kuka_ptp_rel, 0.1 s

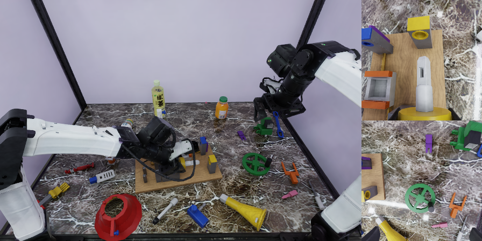R joints 22 92 102 -85 4 10, 308 -302 252, 27 4 -96, 14 -99 -1, 96. L joints -57 102 67 -15 6 23, 234 0 99, 24 -60 -76, -97 -20 -15, 50. Camera -171 -6 653, 76 1 -65, 0 -100 -1

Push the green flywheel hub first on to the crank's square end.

L: PTP_REL {A1 -0.03, A2 0.54, A3 -0.12, A4 0.66, A5 -0.06, A6 0.25}
L: GRIP(37.8)
